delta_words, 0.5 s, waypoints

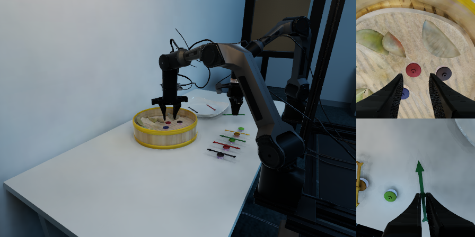R 250 339 888, 2 100 -1, 11 1 99, 7. L -36 331 821, -3 100 8, 97 1 25, 34. Camera 399, 0 38 92, 100 0 0

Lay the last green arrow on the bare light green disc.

R right 20 down 18 near 65 tipaway 1 cw 31 tipleft 1 close 4 L left 3 up 2 away 2 tipaway 2 close 1
